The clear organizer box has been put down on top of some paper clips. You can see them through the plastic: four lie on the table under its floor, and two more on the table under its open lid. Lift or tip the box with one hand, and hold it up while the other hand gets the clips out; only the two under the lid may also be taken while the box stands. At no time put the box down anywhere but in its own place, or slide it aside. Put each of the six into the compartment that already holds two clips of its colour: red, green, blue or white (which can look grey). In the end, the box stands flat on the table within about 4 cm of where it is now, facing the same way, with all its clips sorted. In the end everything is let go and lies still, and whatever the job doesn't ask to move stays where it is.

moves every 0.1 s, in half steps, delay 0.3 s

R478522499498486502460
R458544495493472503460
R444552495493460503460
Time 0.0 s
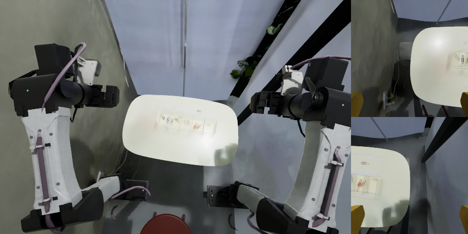C567 R578628314504588547600501491094 L440628323504588547600499492094

R434542494499452506474
R436534494503448507486
R436532494505444509500
R438532496507442509500
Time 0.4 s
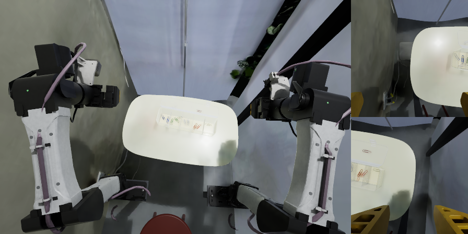C567 R572639313495592539600503506031 L440628323504588547600499492094

R438532496508442511500
R440528497512442512500
R440526497514442514500
R438524494516442515500
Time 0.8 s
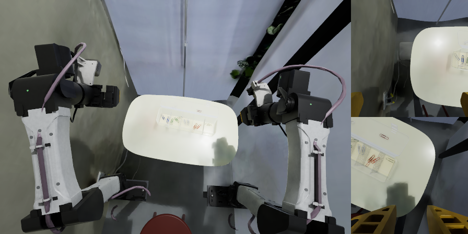C567 R564647312482592534595508531029 L440628323504588547600499492094

R438526494516442515500
R438526496518442517500
R438526496520442517500
R438530496521442520500
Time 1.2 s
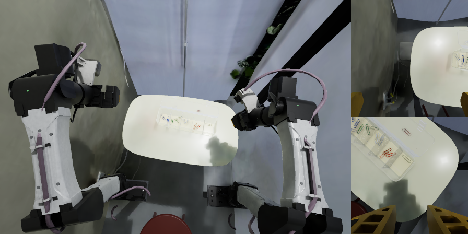C567 R557655311467590529583512555029 L440628323504588547600499492094

R438534496521444522500
R438538496521444522500
R436540496523446524500
R438542494523448524500
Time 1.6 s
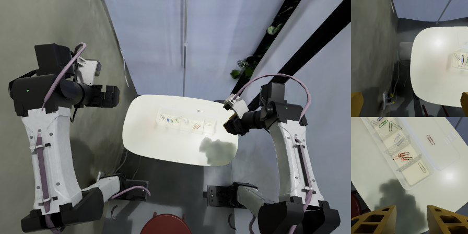C567 R549662311454585526564512576029 L440628323504588547600499492094

R440544493523452524500
R454524495517464519500
R459520493515470519500
R462520498518474517500
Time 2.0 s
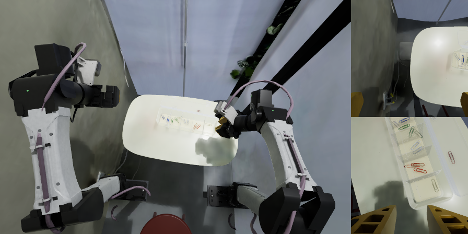C567 R542671311441578521543509590029 L440628323504588547600499492094

R466520495512478514500
R471518493508482513500
R474514498508486513500
R476514498506486511500
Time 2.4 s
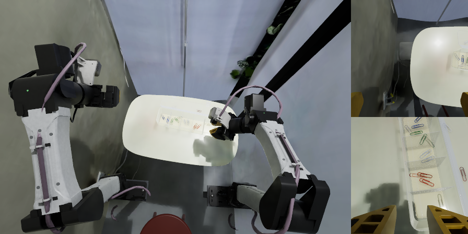C567 R538676310435574517531505595029 L440628323504588547600499492094

R478510497504488511500
R482506497505492509500
R484508498505494509500
R484510498503496509500
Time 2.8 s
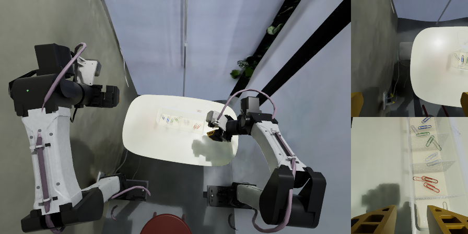C567 R536680310432572516526503597029 L440628323504588547600499492094

R484510498501496508500
R486506498501496508500
R486500498501496506500
R488496500501496506500
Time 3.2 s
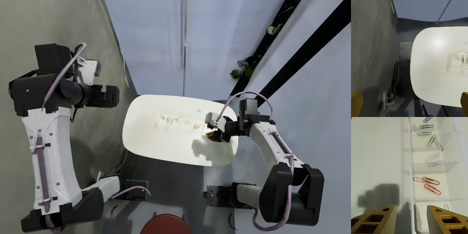C567 R535682310431571516525501597029 L440628323504588547600499492094

R488494500501498506500
R488494500501498506500
R488494500501498506500
R490494498501498506500
R494496499
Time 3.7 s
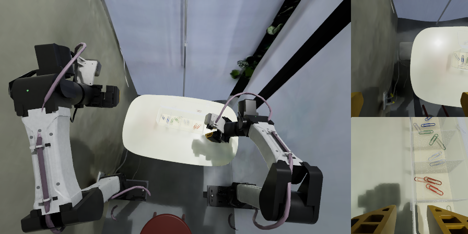C567 R535683310431570516524501597029 L440628323504588547600499492094

R496498499
hold
hold
hold
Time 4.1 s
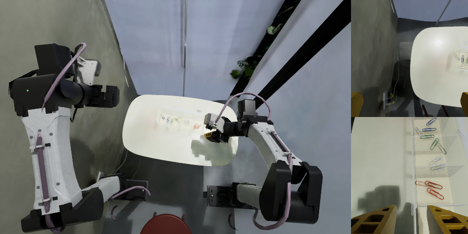C567 R534683310429569516523501597029 L440628323504588547600499492094

hold
R506510501
R508520503500498500500
R510520504
R508520501
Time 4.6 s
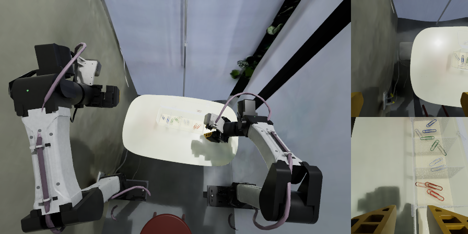C567 R533683310429568516523501597029 L440628323504588547600499492094

R510516504502496498500
R510518504
R510512504
R511510506
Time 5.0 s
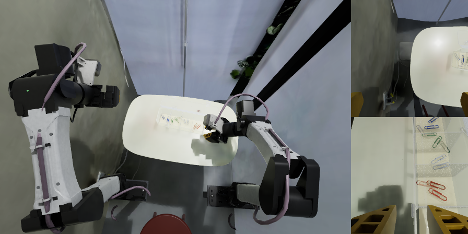C567 R533686309428568514521503598029 L440628323504588547600499492094

R510514504
R510518504
R510512502
R510506502
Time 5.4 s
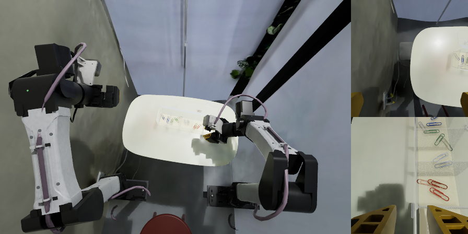C567 R533688310428568513520502598029 L440628323504588547600499492094

R512502504
R512502504
R510502504
R510502504
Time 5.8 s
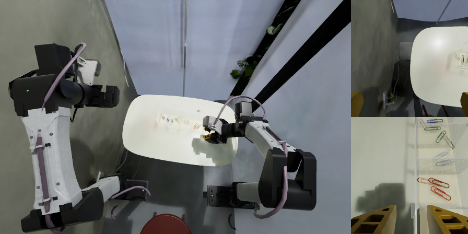C567 R533689309428569513519502598029 L440628323504588547600499492094

R508502503
R506502501
R504502501
R504502501
hold
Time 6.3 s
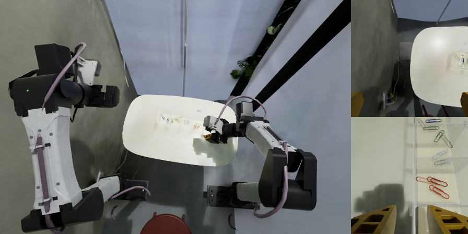C567 R534689310428568513520502598029 L440628323504588547600499492094

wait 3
R502502500498502500472 L521518509497492495460
R502502500498502500472 L540536516493482491460
R500502500498500500493 L553550524488470486460
L551554526484458485477
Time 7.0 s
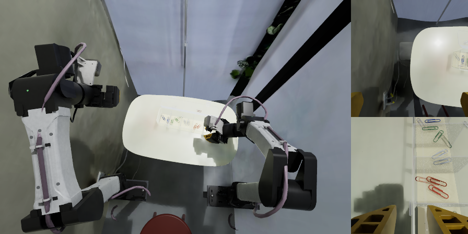C567 R534689310428568514520501598008 L441629323505588547600499492073

L531540521488462488489
R500494500502500498500 L529540521488456488500
R500488502506500499499 L535540524488452488500
R501478506510500498499 L545548525486450486500
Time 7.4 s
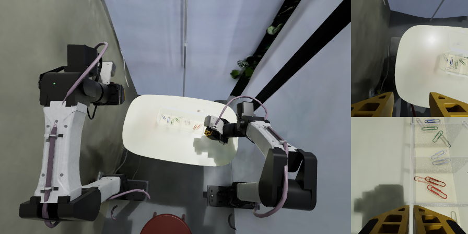C567 R535689310428568514520501598002 L451637327507591540600491503032

R501468506515500496499 L544552527484446485500
R500454510521500497499 L541550525484444487500
R498444512527500498499 L540548527484442487500
R496430514524498502499 L540544527485442490500
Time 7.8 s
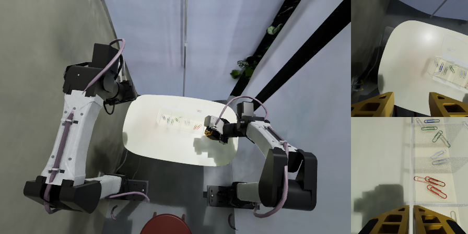C567 R535689310429569515520500598002 L459644330506594534596485524032

R492420515519498505499 L542540529487442490500
R493420545517498507499 L543532533491442491500
R497414583523498506499 L545526537493442491500
R496430603523498506499 L540520539497446491500
